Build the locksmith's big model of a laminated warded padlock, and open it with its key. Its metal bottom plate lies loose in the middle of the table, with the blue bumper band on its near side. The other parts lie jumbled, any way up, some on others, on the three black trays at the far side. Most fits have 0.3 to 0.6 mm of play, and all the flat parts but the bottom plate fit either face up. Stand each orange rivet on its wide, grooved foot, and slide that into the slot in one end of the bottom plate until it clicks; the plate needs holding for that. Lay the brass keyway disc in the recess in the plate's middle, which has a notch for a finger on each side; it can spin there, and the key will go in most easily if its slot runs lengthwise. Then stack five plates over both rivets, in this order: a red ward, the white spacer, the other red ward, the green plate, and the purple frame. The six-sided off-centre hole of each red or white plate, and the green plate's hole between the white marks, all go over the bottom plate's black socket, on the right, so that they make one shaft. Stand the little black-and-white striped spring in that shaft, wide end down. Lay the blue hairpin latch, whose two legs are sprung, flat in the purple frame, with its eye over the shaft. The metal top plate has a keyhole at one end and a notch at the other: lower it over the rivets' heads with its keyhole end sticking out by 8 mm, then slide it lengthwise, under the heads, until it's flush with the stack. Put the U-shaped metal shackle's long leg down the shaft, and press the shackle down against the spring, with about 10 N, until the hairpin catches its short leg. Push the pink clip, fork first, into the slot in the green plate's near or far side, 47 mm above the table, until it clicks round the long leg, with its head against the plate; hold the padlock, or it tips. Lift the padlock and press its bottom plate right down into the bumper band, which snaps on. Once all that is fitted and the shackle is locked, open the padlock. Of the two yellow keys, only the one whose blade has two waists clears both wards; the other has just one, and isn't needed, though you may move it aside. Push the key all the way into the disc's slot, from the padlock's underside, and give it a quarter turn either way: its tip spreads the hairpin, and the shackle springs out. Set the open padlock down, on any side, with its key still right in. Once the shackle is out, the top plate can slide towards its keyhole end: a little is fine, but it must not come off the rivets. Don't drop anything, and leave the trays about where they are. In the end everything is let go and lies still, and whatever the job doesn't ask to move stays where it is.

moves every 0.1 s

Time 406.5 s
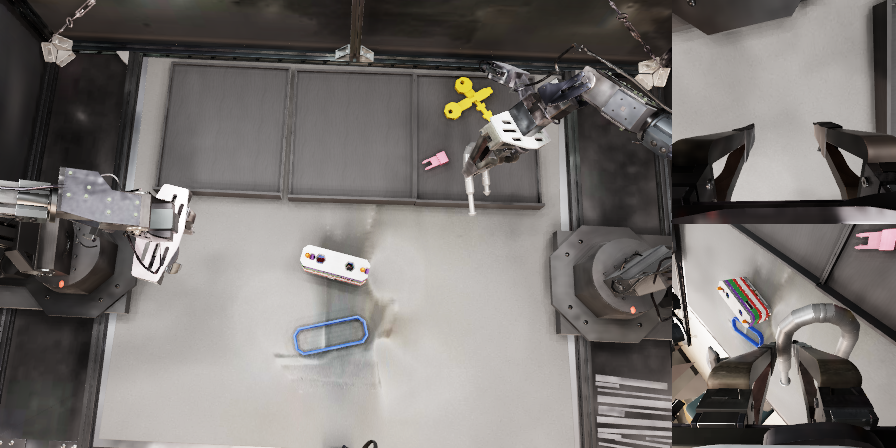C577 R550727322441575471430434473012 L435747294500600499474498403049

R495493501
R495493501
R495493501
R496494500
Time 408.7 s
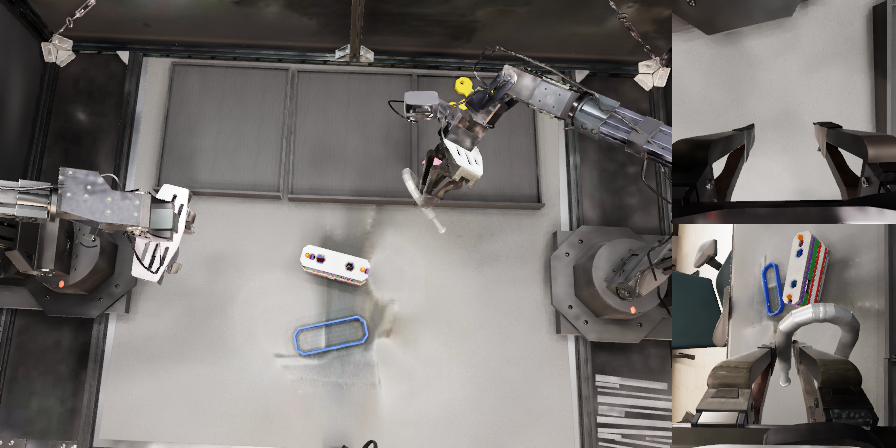C577 R531725308450564442503434425012 L435747294500600499474498403049

R484499485503481513490
R484499485503481513490
R485499485503481513490
R484499485503482514490
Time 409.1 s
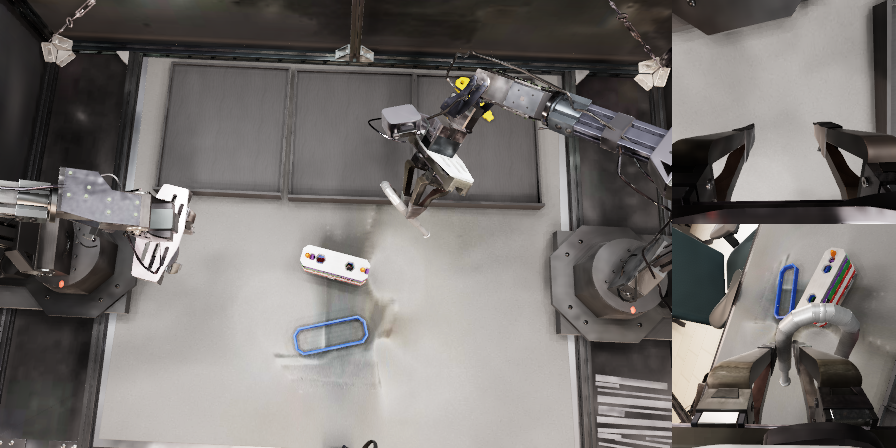C577 R525725304455560434531442425012 L435747294500600499474498403049

R485499484502482514490
R485499484502482514490
R485498485502483515490
R484498485502483516490
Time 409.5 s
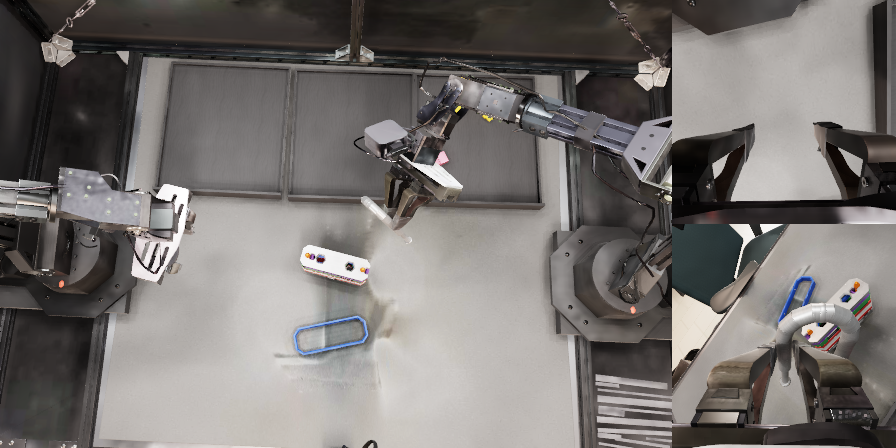C577 R519725300460556427557453432012 L435747294500600499474498403049

R485498485502483516490
R485498485501483516490
R485498485501483516490
R485498484501484516490
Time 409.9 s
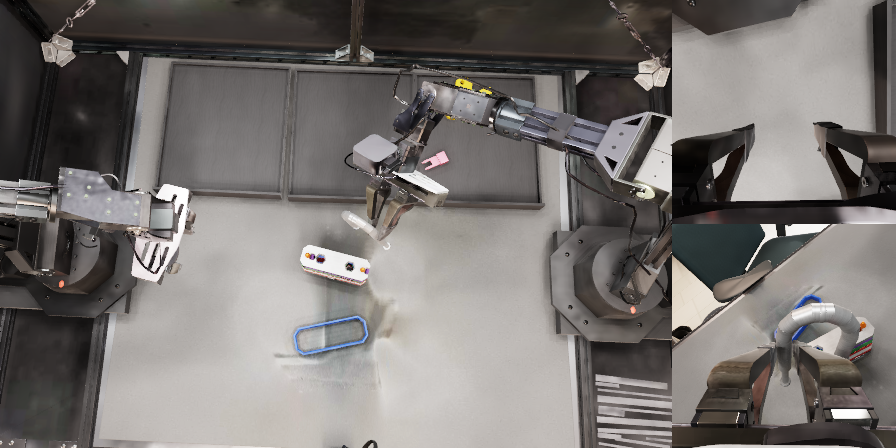C577 R513726295465551422578469445012 L435747294500600499474498403049

R485496484501484517490
R486496484501484517490
R486499485500484517490
R486501485500485517490
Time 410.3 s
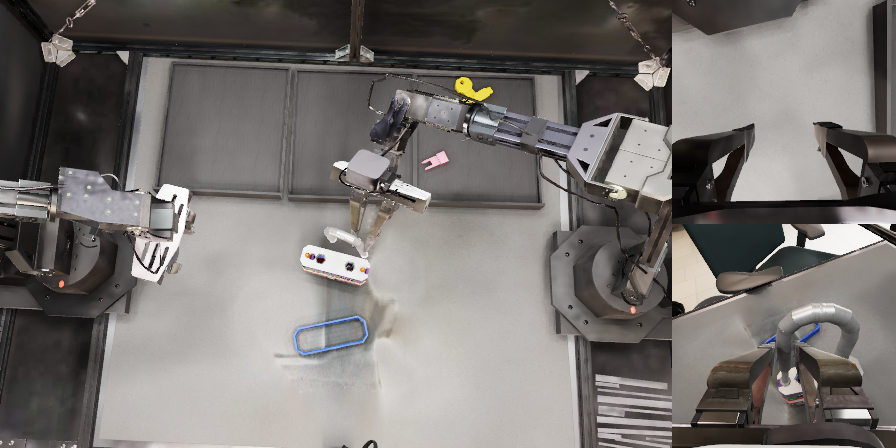C577 R507726291471547417592489461012 L435747294500600499474498403049

R491500489499490511490
R496503493499494506490
R498506497499496505490
R499508497499497504490
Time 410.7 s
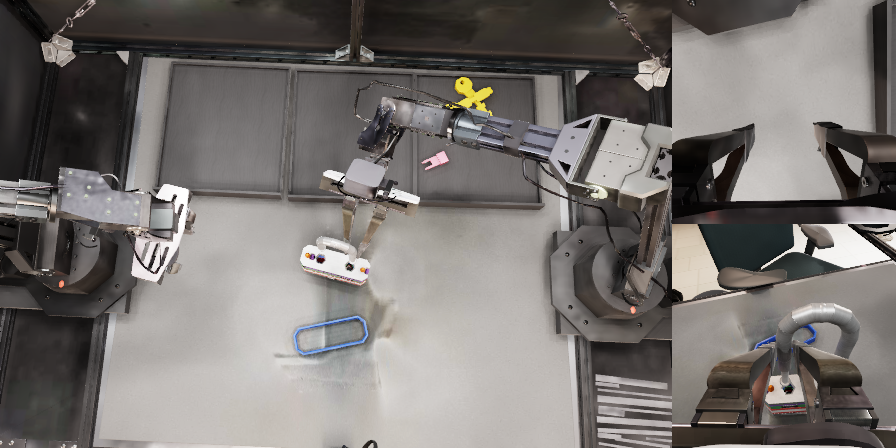C577 R505729289473544415595497469012 L435747294500600499474498403049

R500507497499498503490
R500506497499498503490
R500506497499497503490
R501506496498497502490
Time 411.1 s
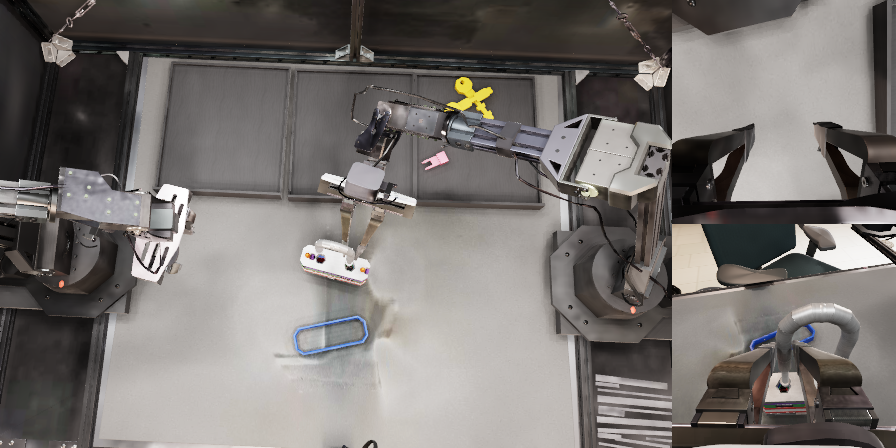C577 R504732289474543414596501471012 L435747294500600499474498403049

R500505496499497502490
R500501497
R501498497
R502497498
